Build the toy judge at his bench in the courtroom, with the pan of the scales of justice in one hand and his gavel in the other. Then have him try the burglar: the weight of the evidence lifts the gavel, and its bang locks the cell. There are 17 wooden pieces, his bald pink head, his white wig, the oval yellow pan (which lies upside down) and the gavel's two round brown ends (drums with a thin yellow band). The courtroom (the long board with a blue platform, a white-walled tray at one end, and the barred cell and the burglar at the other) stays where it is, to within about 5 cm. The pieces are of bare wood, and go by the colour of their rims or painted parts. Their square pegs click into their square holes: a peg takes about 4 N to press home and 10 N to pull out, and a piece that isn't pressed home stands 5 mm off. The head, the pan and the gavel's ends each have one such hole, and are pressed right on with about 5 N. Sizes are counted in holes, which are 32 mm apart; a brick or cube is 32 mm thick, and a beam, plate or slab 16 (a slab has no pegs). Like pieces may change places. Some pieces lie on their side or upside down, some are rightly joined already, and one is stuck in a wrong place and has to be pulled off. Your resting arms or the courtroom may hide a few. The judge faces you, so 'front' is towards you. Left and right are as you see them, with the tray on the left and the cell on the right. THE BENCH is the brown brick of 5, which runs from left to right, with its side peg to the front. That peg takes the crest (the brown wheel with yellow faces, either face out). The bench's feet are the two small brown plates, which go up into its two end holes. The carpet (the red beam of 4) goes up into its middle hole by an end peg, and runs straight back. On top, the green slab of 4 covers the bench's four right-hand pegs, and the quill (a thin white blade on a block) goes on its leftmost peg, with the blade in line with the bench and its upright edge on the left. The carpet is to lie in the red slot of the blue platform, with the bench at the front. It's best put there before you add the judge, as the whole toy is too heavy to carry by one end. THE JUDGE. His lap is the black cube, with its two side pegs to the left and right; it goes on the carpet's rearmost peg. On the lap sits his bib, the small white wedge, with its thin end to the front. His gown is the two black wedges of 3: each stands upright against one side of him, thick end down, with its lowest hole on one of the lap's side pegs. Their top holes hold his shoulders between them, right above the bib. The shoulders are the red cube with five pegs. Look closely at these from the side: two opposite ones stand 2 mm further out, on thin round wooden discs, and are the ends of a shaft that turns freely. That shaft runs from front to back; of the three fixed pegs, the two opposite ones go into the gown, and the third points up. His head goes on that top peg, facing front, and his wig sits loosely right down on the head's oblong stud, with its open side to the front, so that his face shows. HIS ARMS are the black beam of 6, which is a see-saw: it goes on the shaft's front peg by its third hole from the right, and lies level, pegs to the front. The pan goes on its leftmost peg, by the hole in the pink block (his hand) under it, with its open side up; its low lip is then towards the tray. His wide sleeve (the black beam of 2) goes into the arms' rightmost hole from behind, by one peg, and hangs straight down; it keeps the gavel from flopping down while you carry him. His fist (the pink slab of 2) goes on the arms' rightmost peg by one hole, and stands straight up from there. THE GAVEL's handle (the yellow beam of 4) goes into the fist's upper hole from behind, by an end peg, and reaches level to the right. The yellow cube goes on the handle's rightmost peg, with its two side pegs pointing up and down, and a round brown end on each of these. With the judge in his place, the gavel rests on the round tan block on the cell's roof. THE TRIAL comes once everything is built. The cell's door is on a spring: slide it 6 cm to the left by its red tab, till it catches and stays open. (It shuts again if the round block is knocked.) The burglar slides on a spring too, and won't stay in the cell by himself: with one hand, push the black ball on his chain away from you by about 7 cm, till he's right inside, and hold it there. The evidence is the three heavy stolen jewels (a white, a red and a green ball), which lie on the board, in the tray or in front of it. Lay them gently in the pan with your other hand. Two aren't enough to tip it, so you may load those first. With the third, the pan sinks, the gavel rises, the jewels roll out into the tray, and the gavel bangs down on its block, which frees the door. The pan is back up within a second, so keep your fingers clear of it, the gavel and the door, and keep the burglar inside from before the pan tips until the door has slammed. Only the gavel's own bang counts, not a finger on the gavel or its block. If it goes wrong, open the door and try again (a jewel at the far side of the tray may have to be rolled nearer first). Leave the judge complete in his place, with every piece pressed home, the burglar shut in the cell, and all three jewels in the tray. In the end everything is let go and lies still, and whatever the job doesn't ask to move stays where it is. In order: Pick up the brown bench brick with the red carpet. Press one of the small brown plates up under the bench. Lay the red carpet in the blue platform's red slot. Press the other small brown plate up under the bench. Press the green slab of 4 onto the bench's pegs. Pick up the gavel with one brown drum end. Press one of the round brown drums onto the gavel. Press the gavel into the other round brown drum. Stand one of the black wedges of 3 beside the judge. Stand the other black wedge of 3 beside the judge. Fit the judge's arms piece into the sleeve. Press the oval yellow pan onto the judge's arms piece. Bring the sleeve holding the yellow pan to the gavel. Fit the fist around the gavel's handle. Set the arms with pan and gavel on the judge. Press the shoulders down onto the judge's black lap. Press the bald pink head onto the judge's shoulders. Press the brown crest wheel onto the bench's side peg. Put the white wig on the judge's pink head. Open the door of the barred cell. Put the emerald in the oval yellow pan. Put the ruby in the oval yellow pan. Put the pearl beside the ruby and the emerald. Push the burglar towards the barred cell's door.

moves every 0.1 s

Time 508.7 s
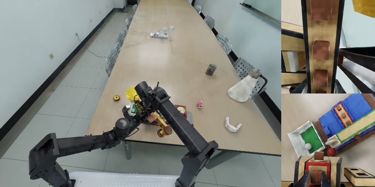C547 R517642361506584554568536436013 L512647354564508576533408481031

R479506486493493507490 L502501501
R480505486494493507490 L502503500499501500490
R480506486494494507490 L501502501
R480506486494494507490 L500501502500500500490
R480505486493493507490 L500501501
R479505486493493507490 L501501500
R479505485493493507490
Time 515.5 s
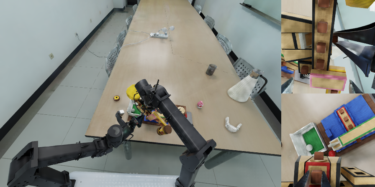C547 R517640364506584554572534440013 L506645344562511578541411479065

R513490529497488490490 L515528511503497525505
R517495532497485489490 L515528511503497525500
R520501531497483488490 L514526511503497525500
R513502520497488492490 L508520506502498518500
R513507519498489492490 L505520506502499518500
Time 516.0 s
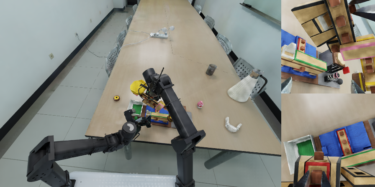C547 R524639378507585552587521454013 L513653349554524581566428477069

R515512522498487492490 L508520507502499519500
R515511523499489493490 L507520506501499518500
R517513525500489493490 L506522505501499517500
R516516524500488493490 L506521505502499518500
R517518525500488493490 L506521505502500518500
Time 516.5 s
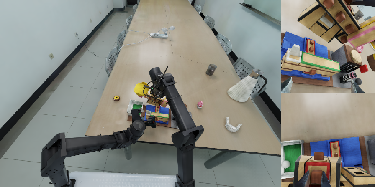C547 R532646387507586550595509470013 L518659353548532582580445475069

R519523524499488493490 L505522505502500520500
R519525522500488493490 L506523506502500521500
R513520518501490495490 L504521504501500518500
R506519512502495497490 L503523504501500520500
R501517508503497499490 L503522505502500520500
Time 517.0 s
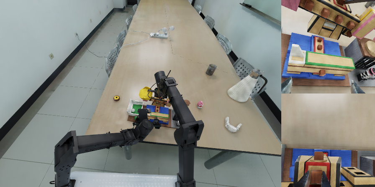C547 R539658394508587548598501482013 L522665355541539583589464473069

R500513504 L502521503501500518500
R500505504503500501490 L501521502501500517500
R501501505504500501490 L501519502502500517500
R500503504503500501490 L500518502501501517500
R500500503 L498517501501501515500
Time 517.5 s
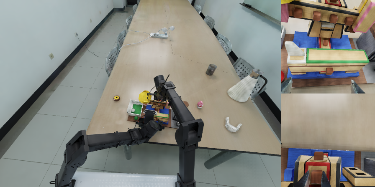C547 R539665394508588548599500483013 L525672357532545583595486471069

R500496503503500501490 L497514501501500513500
R501495503 L498514501501500512500
R501495503 L497512500500500510500
R500495503 L497512500500500510500
R500495502 L497512500500500511500
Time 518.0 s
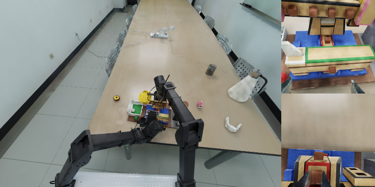C547 R539666394508587548599500483013 L526675358528547583595497469069

R500495502 L496511499500500510500
R500495502 L495509498500500507500
R500495502 L495506499500499505500
R500495502 L495505499500499504500
R500496502 L495505499500499504500
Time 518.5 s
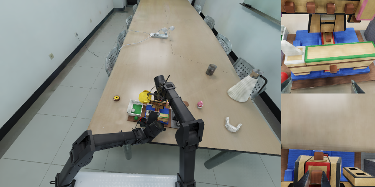C547 R539665394508587549599501483013 L526676359527548583595500469069

R500497502 L495506499500499504500
L495506499500499504500
L495506499500499504500
L496506499500500504500
L496506499500500504500
L496505498499500503500
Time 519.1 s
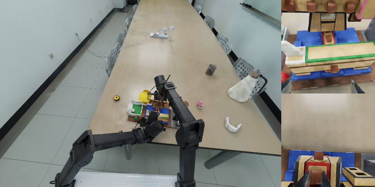C547 R539665394508587549599501483013 L526676359527548584595501469069

L496505498
L496505498
L497505498
L497505499
L497503499
L498503499
L498503499
L498503499
L498503499
L498503499
L498503499
L498503499
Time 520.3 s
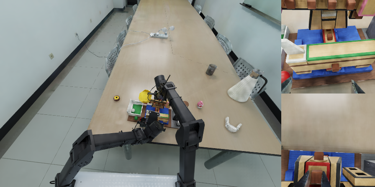C547 R539664394507587550599501483013 L525677358526549583595503469069

L498503499
hold
hold
hold
hold
R501501502499500499490
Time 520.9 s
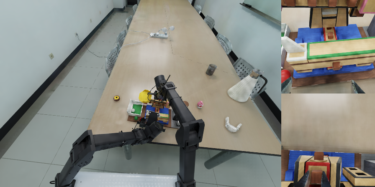C547 R539664395507586550599501483013 L525678358525549583595503469069

R503501504498500499490
R503503502
R503508498496500498490
R501509497497500498490
R501508497497501499490
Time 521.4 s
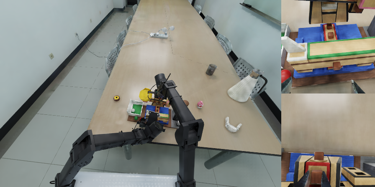C547 R539663396507586550599501484013 L525678358525549583595504469069

R501508497
R501507497
R501507497
R501507497
R501507497
R501507497
R501507497
R501507497
R501507497
R501506497
R502504498
R502502499
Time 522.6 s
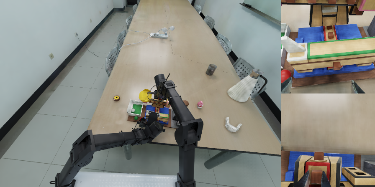C547 R539664396508587549599500484013 L525678358525549583595504469069

R501502499
R502502499
R502502499
R502502499
R501502499
R502502499
R502502499
R502502499
R501502499
R501502499
R501502499
R501502499
R501502500
R502502498
R502503497
R502502498
R501497500
R501497500
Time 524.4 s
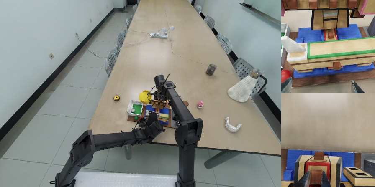C547 R539666395508588547599500483013 L525678358525549583595504469069

R501498501
R501498501
R501497501
R501497501
R501497501
R501498501
R501498500
R501497501
R501498501
R501498501
R501498501
R501497501
R501498501
R501498500
R501497500
R501497501
R501498501
R501498500
R501497500
R501497501
R501498501
R501498500
R501497501
R501497501
R501498500
R501498500
R501499501
R501500501500500501490
R501498501
R500497501
R499499500
R500503500
R499503500
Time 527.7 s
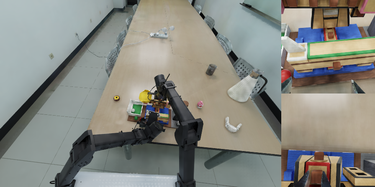C547 R539665395508588547599500483013 L525678358525549583595504469069

R498503500
R499502499
R499502497
R501501498
R503499499
